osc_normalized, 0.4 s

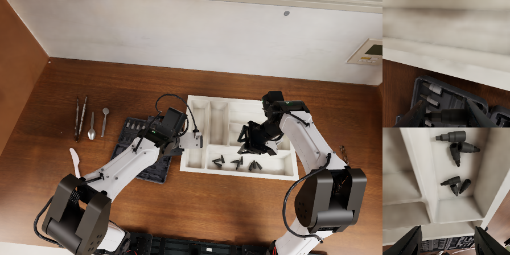R 346 -125 117, -11 44 -89, -99 0 13, 46. L 357 99 97, 42 -16 -89, -91 -13 -40, 33. Camera 58 35 845, 43 3 -90, 10 -99 2

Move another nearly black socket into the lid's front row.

[-0.086, -0.213, -0.107, -0.328, -0.226, 0.066, 0.01, 0.003, 0.168, -0.095, 0.195, 0.352, -0.149, 0.40]
